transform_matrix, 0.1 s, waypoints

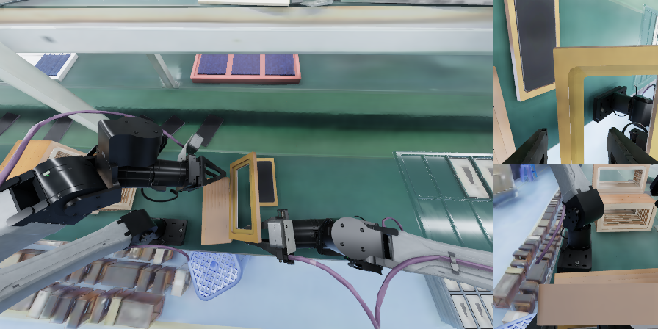R 18 6 212, -9 99 -15, 100 9 -1, 23. L 152 99 219, 18 -75 -64, 5 -64 77, 35. Camera 57 9 568, 35 4 -94, 5 -100 -2
right matrix: -0.002 0.996 -0.086 0.018 0.147 0.085 0.985 0.006 0.989 -0.011 -0.146 0.212; gripper: 0.023
left matrix: 0.983 0.046 0.177 0.152 0.165 -0.642 -0.749 0.099 0.079 0.765 -0.639 0.219; gripper: 0.035

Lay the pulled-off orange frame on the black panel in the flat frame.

right matrix: -0.002 0.996 -0.085 0.018 0.152 0.084 0.985 0.006 0.988 -0.011 -0.151 0.211; gripper: 0.000
left matrix: 0.980 0.071 0.187 0.155 0.187 -0.661 -0.726 0.077 0.072 0.747 -0.661 0.191; gripper: 0.036
